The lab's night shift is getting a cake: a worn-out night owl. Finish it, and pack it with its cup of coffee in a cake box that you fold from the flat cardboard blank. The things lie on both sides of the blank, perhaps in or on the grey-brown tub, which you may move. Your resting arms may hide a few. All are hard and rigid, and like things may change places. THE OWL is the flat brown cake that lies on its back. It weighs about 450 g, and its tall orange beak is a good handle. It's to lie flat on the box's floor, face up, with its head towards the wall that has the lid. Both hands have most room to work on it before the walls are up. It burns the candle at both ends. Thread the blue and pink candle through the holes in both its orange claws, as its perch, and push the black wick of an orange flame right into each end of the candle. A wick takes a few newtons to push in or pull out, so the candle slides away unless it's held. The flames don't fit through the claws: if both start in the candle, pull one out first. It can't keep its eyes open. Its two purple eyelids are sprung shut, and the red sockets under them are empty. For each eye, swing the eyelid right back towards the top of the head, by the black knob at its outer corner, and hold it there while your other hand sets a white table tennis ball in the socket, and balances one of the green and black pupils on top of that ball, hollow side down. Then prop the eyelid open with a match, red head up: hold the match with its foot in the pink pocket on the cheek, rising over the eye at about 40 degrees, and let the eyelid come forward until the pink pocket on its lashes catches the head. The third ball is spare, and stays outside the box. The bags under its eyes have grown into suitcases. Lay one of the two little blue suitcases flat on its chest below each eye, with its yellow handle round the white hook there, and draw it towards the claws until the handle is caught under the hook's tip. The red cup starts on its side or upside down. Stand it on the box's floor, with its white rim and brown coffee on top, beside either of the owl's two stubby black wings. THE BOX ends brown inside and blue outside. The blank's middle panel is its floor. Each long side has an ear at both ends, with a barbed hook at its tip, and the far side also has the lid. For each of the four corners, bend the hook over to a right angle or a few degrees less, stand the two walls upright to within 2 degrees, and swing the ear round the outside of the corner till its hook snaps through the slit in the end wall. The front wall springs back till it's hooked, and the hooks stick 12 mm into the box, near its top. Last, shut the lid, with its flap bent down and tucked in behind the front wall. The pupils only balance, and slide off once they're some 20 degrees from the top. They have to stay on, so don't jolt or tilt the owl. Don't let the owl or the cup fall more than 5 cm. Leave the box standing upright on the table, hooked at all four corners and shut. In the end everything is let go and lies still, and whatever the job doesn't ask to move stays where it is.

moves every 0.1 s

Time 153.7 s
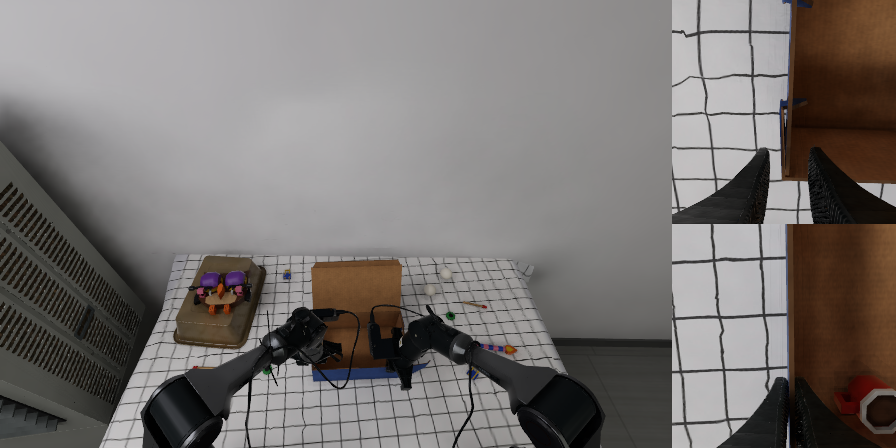C547 R540716319478597500497499600003 L491708323500600508600499507021

R504509495 L497494498
R504509495 L498494499
R504509495 L498494499
R504509495 L497494499
R504509495 L497494499
R504509495 L498495498
R505509495 L498494498
R505509495 L498494498
R504509495 L498494498
R504509495 L498494498
R505509495 L498494499
R505509495 L498494499
R504509495 L498495498
R504509495 L498495498
R505509495 L498495498
R504509495 L498495498
R504509495 L498495498
R504509495 L498496498
R505509495 L498497499
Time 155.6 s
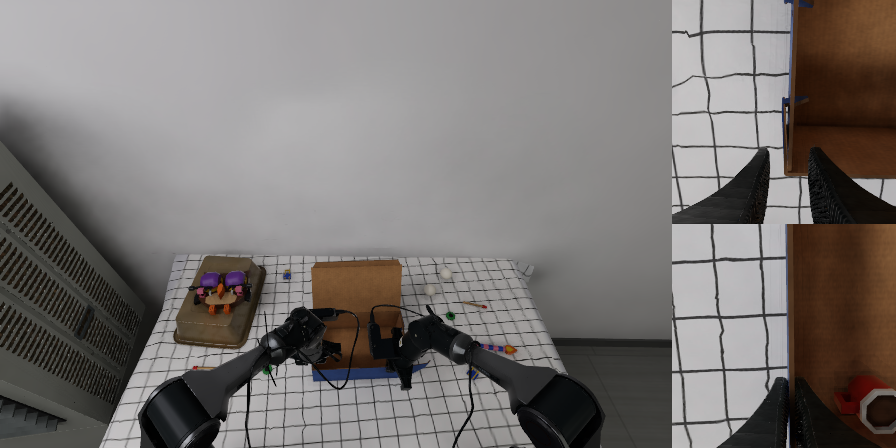C547 R540716319478597500497499600003 L491707322500600508600499506021

R505509495 L499498500
R504509495
R504509495
R504509495
R505506496499500498528
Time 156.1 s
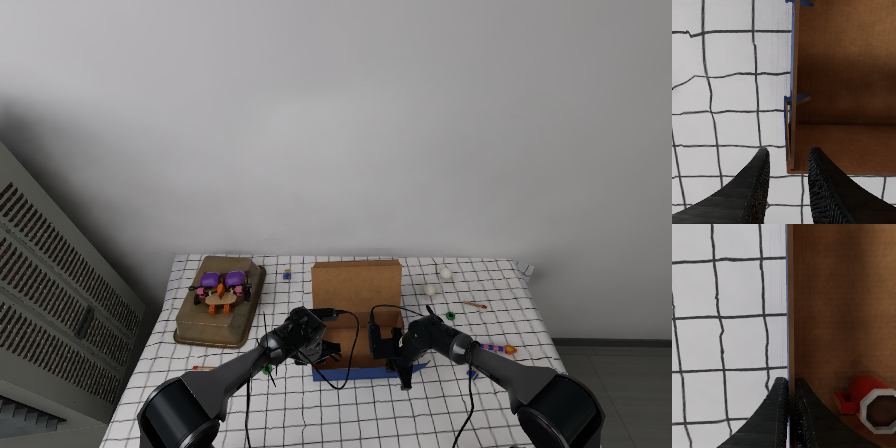C547 R540716320478597500497499600007 L490707322500600508600500505021

R505503496499500498528
R505500496499500498519
R505497495
R504497494
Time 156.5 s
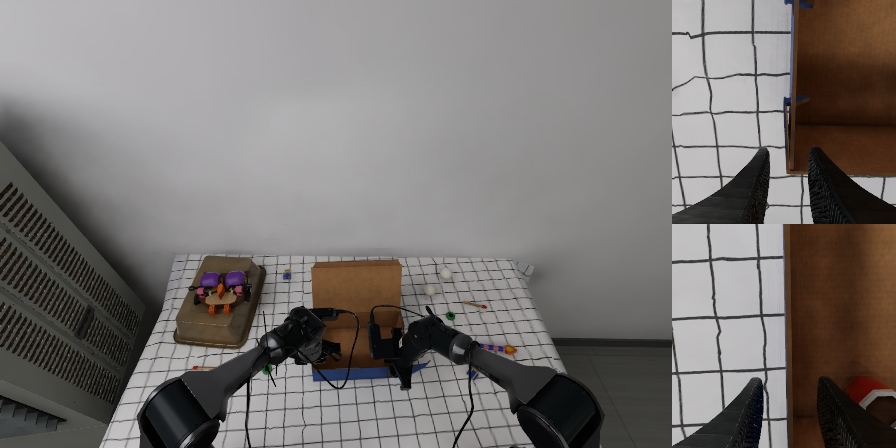C547 R541716320478597501497498600030 L490707322500600508600500505021

R504497494
R503483494
R503470494
R505466494498502498500
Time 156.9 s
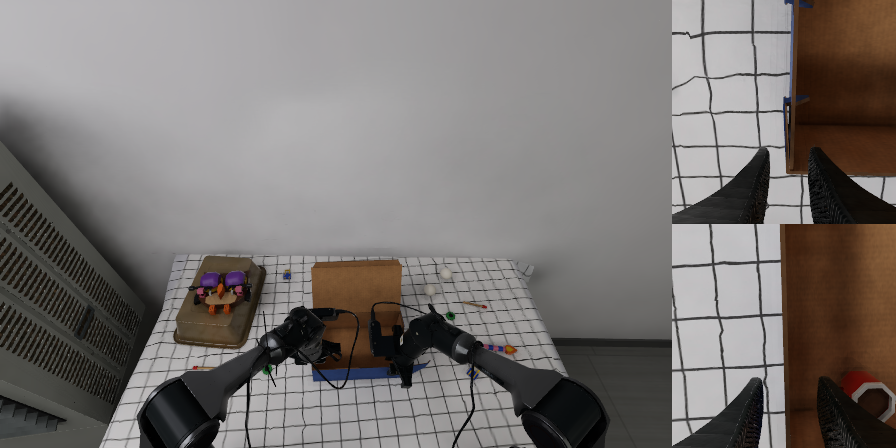C547 R540711320477597501498498600030 L490707322500600508600500505021

R507469495497505497500
R510482495496512496500
R512492495495517496500
R513497496494521496500
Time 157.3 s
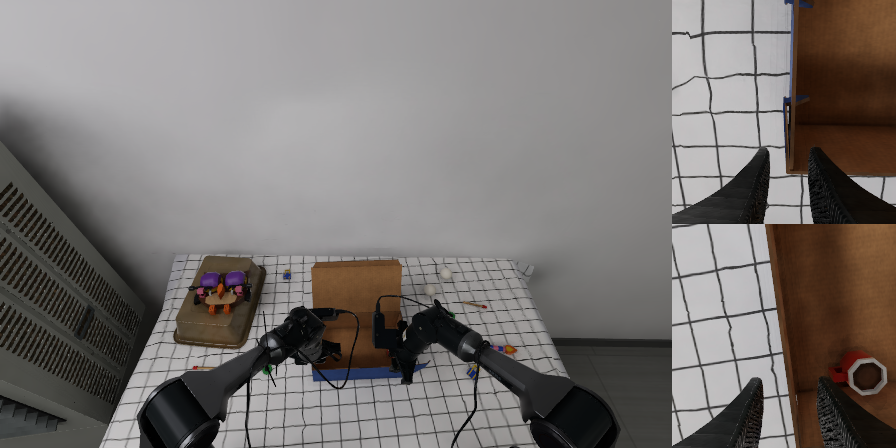C547 R542706320479598501512501599030 L490707322500600508600499505021

R513499497495522496500
R514499497495523495500
R514499497495523495500
R515500497495523495500
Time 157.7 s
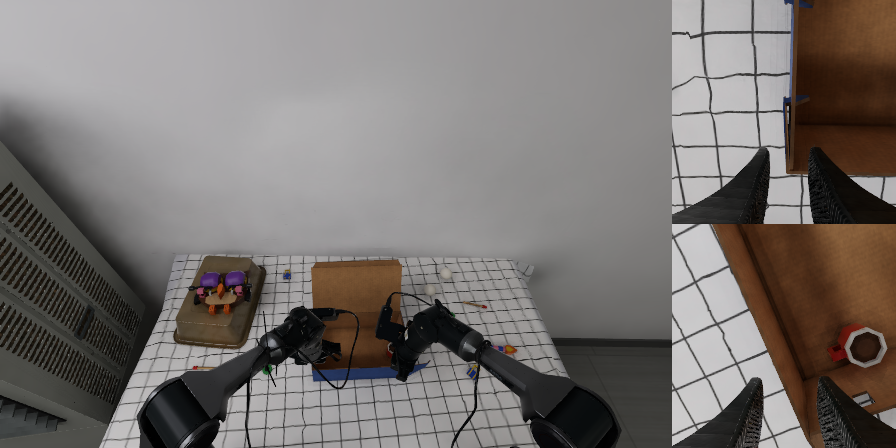C547 R544706321482598502537504593030 L490707322500600508600499505021

R515500496495523496500
R515500496495523496492
R515500495495523496492
R515501494495523495500
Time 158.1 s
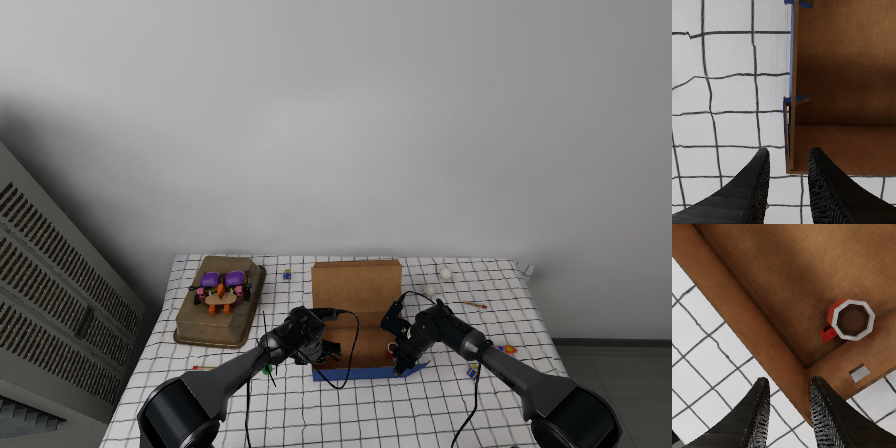C547 R547707322484599503560507580022 L490707322500600508600499505021

R515501494495523495500
R516501494495523495500
R516501495496523495500
R516501495496524495500
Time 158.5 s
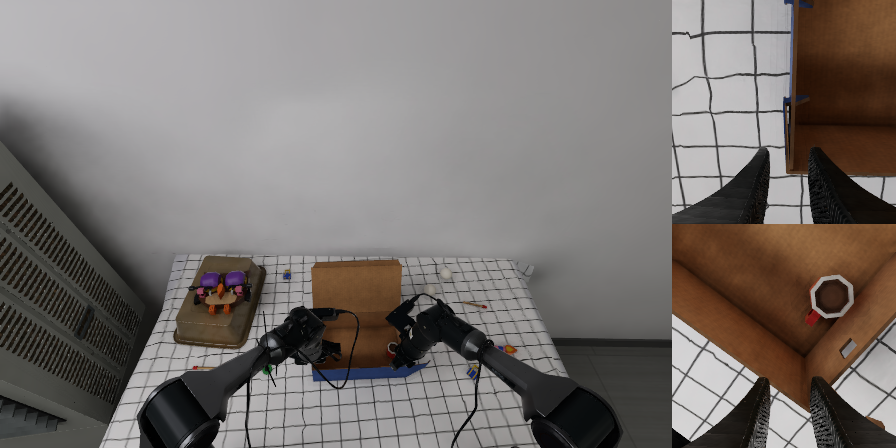C547 R549707323488599504578507562022 L490707322500600508600499505021

R516501495496524495500
R513500494497516496500
R510500493497508497500
R508499492498502497500
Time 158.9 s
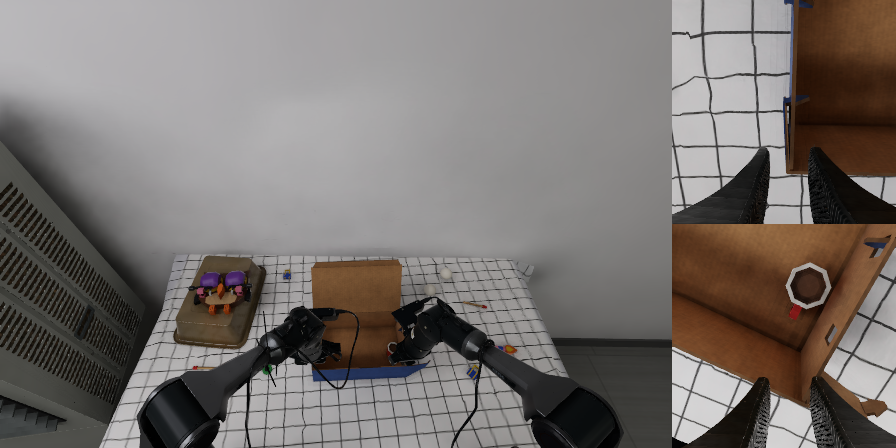C547 R551707324490599504588507547022 L490707322500600508600499505021

R508499492498500497500
R508499492498500497500
R507499492498500497500
R507499492498500497500
R507500492498500497500
R507500492498500497500
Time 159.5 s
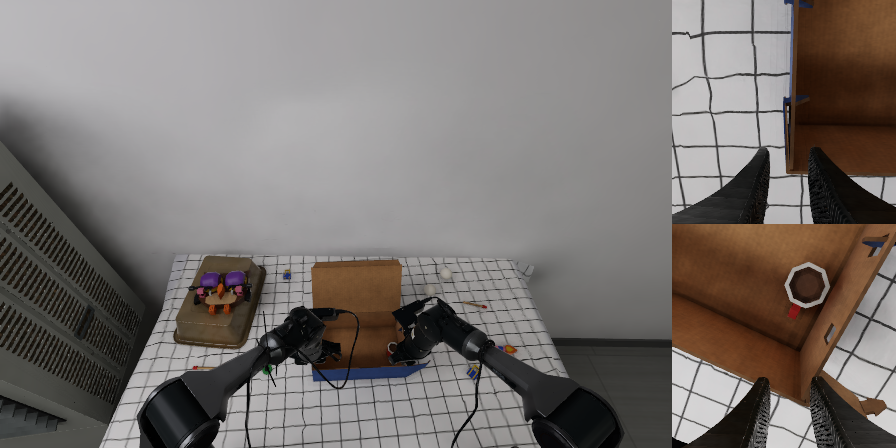C547 R551707323490599504588507547022 L490707322500600508600499505021

R507499492498499497500
R507499493498499497500
R507499493498499497500
R507499493498500498500
R507499493498500498500
R507499493498500497500
R506499492498499497500
R506499492498499498500
R506499492498499498500
R506499492498499497500
R506499493498499497500
R506499493498499498500
R506499493498499498500
R506499493498499497500
R506499492498499497500
R505499492498499498500
R508500493497507497500
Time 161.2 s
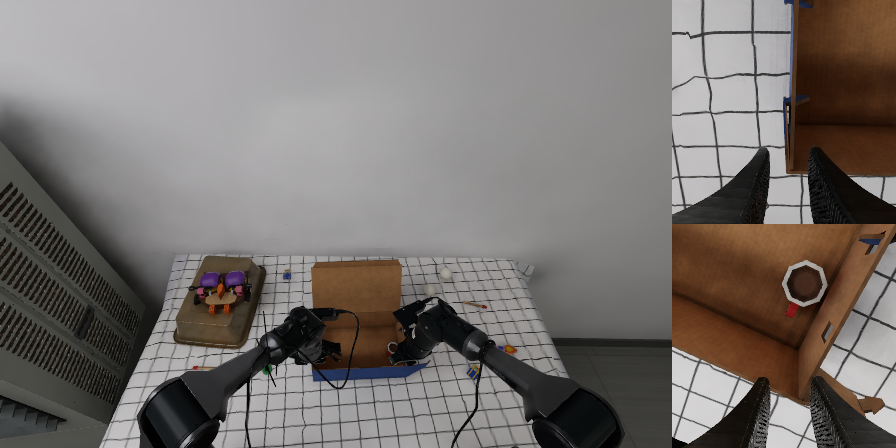C547 R552707323490599504589507546022 L490707322500600508600499505021

R511500494497515496500
R513500494497521496500
R515501495497523496500
R516501495497523496500
